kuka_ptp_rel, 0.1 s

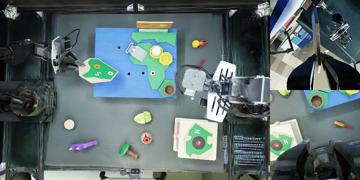R joints -8 -25 12 0 90 9, 29 -208 290, 3 20 -98, 96 -27 -2, 33. L joints 73 4 59 -89 89 18, 132 201 177, -32 -95 0, 67 -22 71, 4. Camera 6 -14 861, 5 2 -100, 0 -100 -2

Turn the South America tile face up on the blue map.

R: GRIP(33.5)
L: PTP_REL {A1 0.00, A2 0.81, A3 0.15, A4 -0.30, A5 -0.03, A6 5.04}
L: GRIP(0.0)
